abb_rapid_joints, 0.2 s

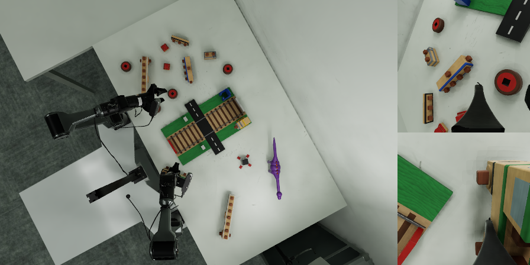R joints 63 87 -46 -1 55 112, 112 -91 65, 0 -3 -100, -75 -66 2, 31. L joints -4 50 -19 -3 13 64, 255 275 135, 76 -7 -65, -60 -44 -66, 47. Camera 294 -5 1331, 2 4 -100, 88 -47 0
T_ROB_R: MoveAbsJ [62.6,87.4,-46.2,-1.0,55.5,112.1], vmax, fine, tool0;
T_ROB_R: g_MoveTo 31.2;
T_ROB_L: MoveAbsJ [-4.0,49.6,-19.4,-3.3,13.2,63.8], vmax, fine, tool0;
T_ROB_L: g_MoveTo 47.5;

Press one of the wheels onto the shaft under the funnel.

T_ROB_R: MoveAbsJ [62.5,86.2,-47.0,-0.4,56.3,112.0], vmax, fine, tool0;
T_ROB_R: g_MoveTo 0.0;
